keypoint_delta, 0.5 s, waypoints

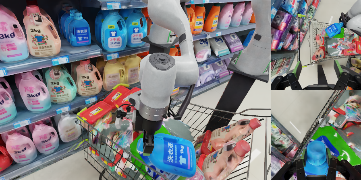R 82 542 373, -1 100 -5, 3 5 100, 54. L 520 49 504, -27 88 -40, -84 -2 54, 88. Camera 1454, 5 61 79, 100 -8 0

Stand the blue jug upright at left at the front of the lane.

R609367493423489555421483473 L500500500496500502504500498
